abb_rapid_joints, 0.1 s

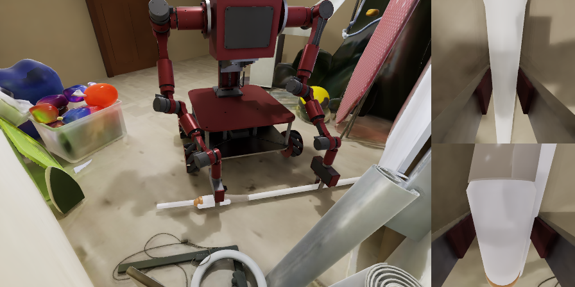R joints 131 -88 -128 -31 27 67 -70, 462 -235 34, 0 0 -100, 100 -3 0, 56. L joints -112 -110 73 -42 28 61 -93, 497 335 32, 0 0 -100, 100 -3 0, 26. Torso joints 129. Base. Camera 1163 -403 873, -80 19 -56, 23 97 0
T_ROB_R: MoveAbsJ [130.6,-88.0,-127.6,-31.5,27.0,67.5,-70.1], vmax, fine, tool0;
T_ROB_R: g_MoveTo 55.9;
T_ROB_L: MoveAbsJ [-111.9,-109.7,72.6,-41.7,27.7,61.3,-92.6], vmax, fine, tool0;
T_ROB_L: g_MoveTo 26.1;
Set_torso [128.5];
Set_base [0.0,0.0,0.0];

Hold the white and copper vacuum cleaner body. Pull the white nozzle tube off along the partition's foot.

T_ROB_R: MoveAbsJ [130.1,-86.7,-127.4,-32.9,27.5,68.0,-71.0], vmax, fine, tool0;
T_ROB_R: g_MoveTo 16.1;
T_ROB_L: MoveAbsJ [-111.1,-111.0,72.6,-43.1,28.8,61.8,-93.4], vmax, fine, tool0;
T_ROB_L: g_MoveTo 0.0;
